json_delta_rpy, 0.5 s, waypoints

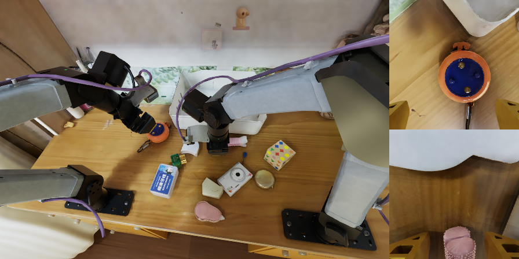R 222 -25 19, 24 2 -97, 96 11 24, 44. L 239 211 108, 38 -23 -90, -61 -79 -6, 72. Camera -103 -35 543, 57 14 -81, 13 -99 -8

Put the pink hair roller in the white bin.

{"right": {"position": {"x": -1.8, "y": -2.7, "z": -1.9}, "rotation": {"roll": -0.1, "pitch": 0.8, "yaw": 0.5}, "grip": 0.46}, "left": {"position": {"x": -4.5, "y": 7.2, "z": 1.3}, "rotation": {"roll": -5.8, "pitch": -3.8, "yaw": 5.9}}}
